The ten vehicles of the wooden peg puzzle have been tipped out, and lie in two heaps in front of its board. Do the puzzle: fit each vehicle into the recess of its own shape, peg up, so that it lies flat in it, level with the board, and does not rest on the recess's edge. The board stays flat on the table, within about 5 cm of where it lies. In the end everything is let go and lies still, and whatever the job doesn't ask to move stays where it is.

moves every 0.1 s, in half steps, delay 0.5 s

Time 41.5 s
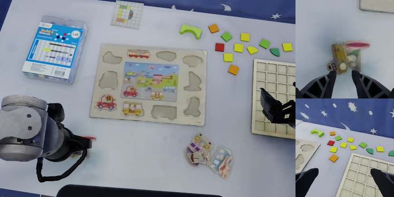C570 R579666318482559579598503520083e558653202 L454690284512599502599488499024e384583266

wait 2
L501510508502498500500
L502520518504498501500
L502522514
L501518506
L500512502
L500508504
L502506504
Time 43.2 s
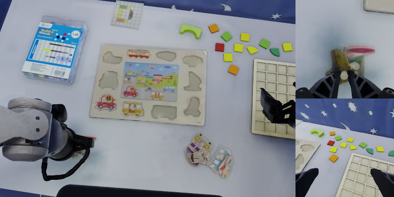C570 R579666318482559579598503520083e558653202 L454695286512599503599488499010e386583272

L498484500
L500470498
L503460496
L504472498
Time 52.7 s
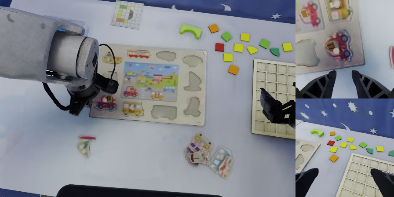C570 R579666318482559579598503520083e558653202 L463687317499600500475500403024e417563295

L492504469
L490506471
L492508467
L495506474
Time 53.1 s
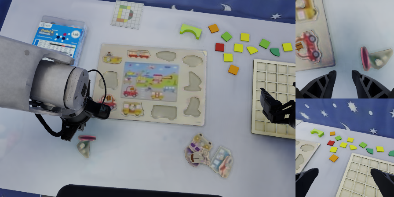C570 R579666318482559579598503520083e558653202 L459688303500600500476500403024e410563291

L495506478
L494506483
L494506483
L496504484
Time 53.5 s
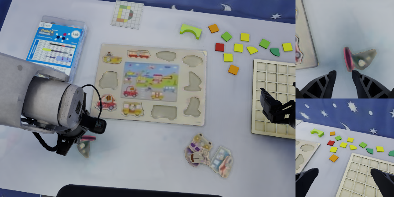C570 R579666318482559579598503520083e558653202 L458689297500600500476500403024e407565290

L496504484e508494503
L496504486e511492505
L497502492
hold
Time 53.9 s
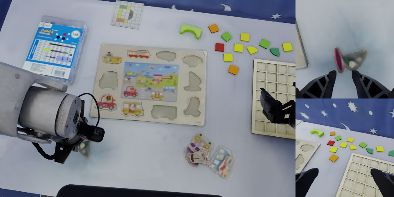C570 R579666318482559579598503520083e558653202 L457690293500600500475500403024e406566289

hold
hold
L508512497
L518524496
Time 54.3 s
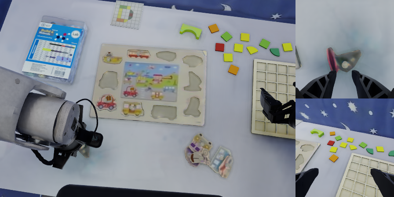C570 R579666318482559579598503520083e558653202 L456691290500600500475500403024e407565290

L512524499
L504518501
L500512504e515500510
L500508504e517496510
L497506504
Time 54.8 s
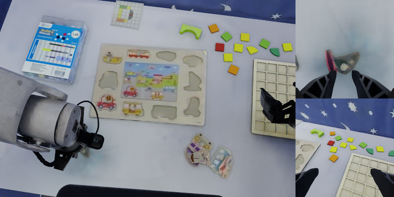C570 R579666318482559579598503520083e558653202 L457692289500600500475500403024e407566291

L499504504
L498502502500500500476
L498502500500500500476
L498502502500500500489
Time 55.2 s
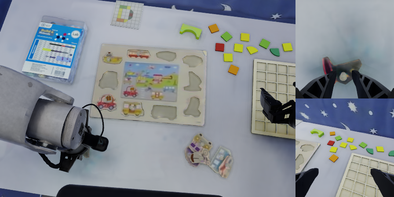C570 R579666318482559579598503520083e558653202 L458696289500600500475500403024e410569294

L498500502500500500491
L498500502500500500491
L498500502500500500491
L500492502
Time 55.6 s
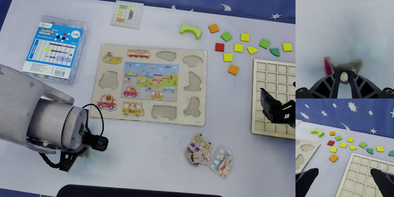C570 R579666318482559579598503520083e558653202 L458696289500600500475500403010e411569294

L500484502
L502470498
L501460492
L501474494
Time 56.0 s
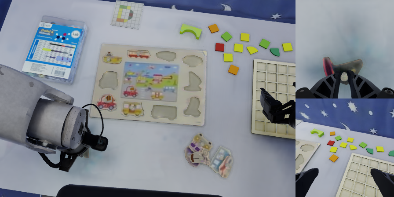C570 R579666318482559579598503520083e558653202 L458696289500600500475500403010e411569294

L501492494e506486499
L501498494e508492503
L502498498
L501498496
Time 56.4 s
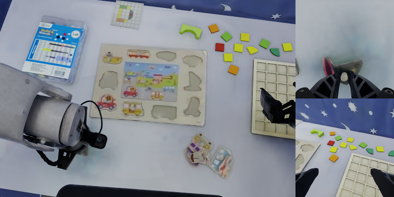C570 R579666318482559579598503520083e558653202 L458692290500600500475500403010e410566292

L501498496
hold
hold
hold
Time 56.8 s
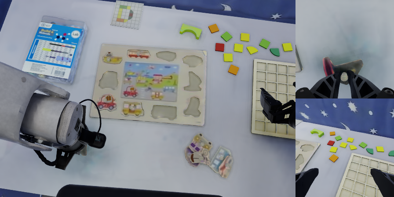C570 R579666318482559579598503520083e558653202 L458690290500600500475500403010e410563291

L515498506500516500491
L528496517500534500491
L536496528502540500491
L534496528502538500491
L533496526502538500491
L534496528502538500491
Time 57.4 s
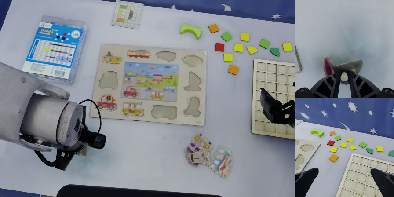C570 R579666318482559579598503520083e558653202 L458690289500600500473500404010e412562292

L536496528502538500491
L536496528502538500491
L535498526502538500491
L533498526502538500491
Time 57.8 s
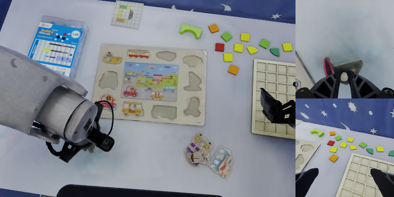C570 R579666318482559579598503520083e558653202 L465689293500600499448499415010e422558296

L535496526502540500491e531498506
L536496528502540500491e529500504
L537498526500538500491
L535500524500538500491
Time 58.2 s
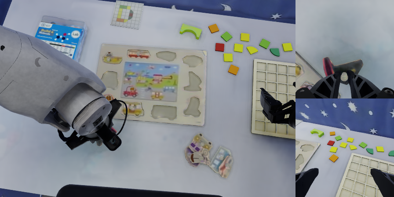C570 R579666318482559579598503520083e558653202 L472688297500600499426499433010e431556298

L535500524502538500491
L535500524502536500491
L537500524502538500491
L537500524500540500491
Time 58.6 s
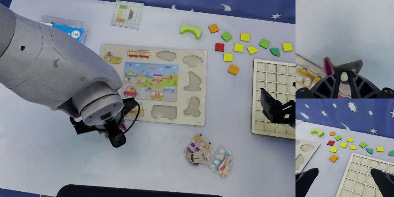C570 R579666318482559579598503520083e558653202 L479688302500600499410499457010e439555299

L537500524500538500491e519510506
L535498526502536498491e515512506
L537498522500538498491
L539500523500540500491
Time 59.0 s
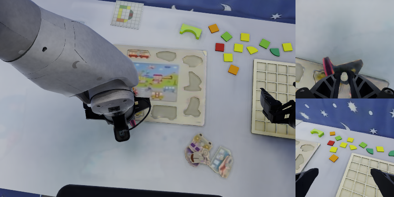C570 R579666318482559579598503520083e558653202 L485688306499600500401499484010e446554299

L539500525502538500491
L537500524502536498491
L539500521500538498491
L539500521500538498491
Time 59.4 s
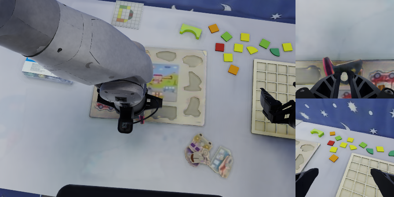C570 R579666318482559579598503520083e558653202 L492687310499600499401499512010e451555300

L539498523500538498491e511520507
L539500521500538500491e509522509
L541500521500536498491
L541500521500538498491
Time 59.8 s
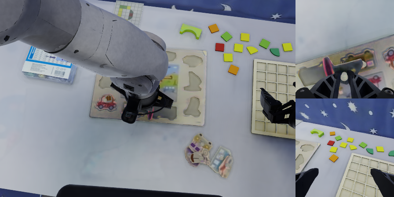C570 R579666318482559579598503520083e558653202 L499687314499600500408499540010e456557300

L537500524500538498491
L539500521500536498491
L539500521500536500491
L541500521500538500491
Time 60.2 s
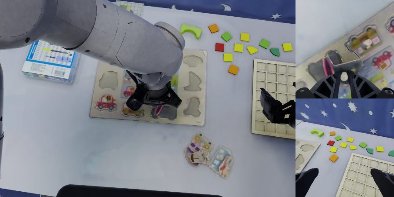C570 R579666318482559579598503520083e558653202 L506687319499600500423499564010e460560301

L539500521500538498491
L539500521500538498491
L539500519500536498491
L539500519500536498491
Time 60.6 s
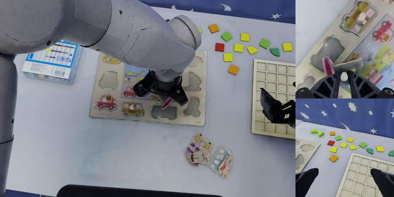C570 R579666318482559579598503520083e558653202 L513687323499600500444499583010e463564302

L537502522500538500491
L535502524500538500491
L535502524500536500491
L533502524502534500491
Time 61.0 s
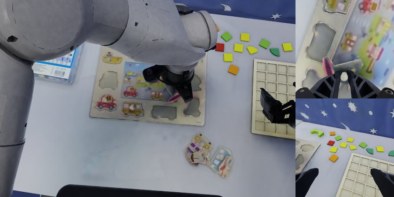C570 R579666318482559579598503520083e558653202 L520687327499600500471500596010e468569302

L522502515500520498491
L516502512500516500491e502522504
L516502512500520500491e502526504
L523502507498518498491
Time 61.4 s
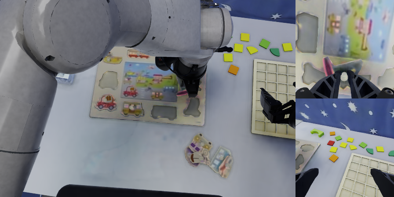C570 R579666318482559579598503520083e558653202 L527688331499600500499500600010e475572301

L519500510500516498491
L511500507502508500491
L502506504e489518507
L502514500e485526510
